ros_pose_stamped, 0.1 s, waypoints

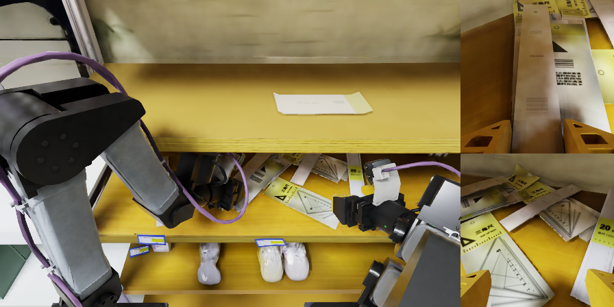R 232 -254 74, 88 29 -38, 31 -95 -1, 66. L 309 0 31, 68 -53 -50, -60 -80 3, 34. Camera -155 6 526, 76 1 -65, 0 -100 -1
right_pose: {position: {x: 0.2322, y: -0.2541, z: 0.0742}, orientation: {x: -0.821, y: -0.127, z: -0.548, w: 0.092}}
right_gripper: {position: 0.0662}
left_pose: {position: {x: 0.3095, y: 0.0000, z: 0.0307}, orientation: {x: 0.824, y: -0.267, z: 0.470, w: 0.170}}
left_gripper: {position: 0.0339}

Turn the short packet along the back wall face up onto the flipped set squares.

right_pose: {position: {x: 0.2322, y: -0.2536, z: 0.0745}, orientation: {x: -0.818, y: -0.130, z: -0.553, w: 0.090}}
right_gripper: {position: 0.0673}
left_pose: {position: {x: 0.3035, y: 0.0020, z: 0.0447}, orientation: {x: 0.809, y: -0.261, z: 0.496, w: 0.180}}
left_gripper: {position: 0.0275}
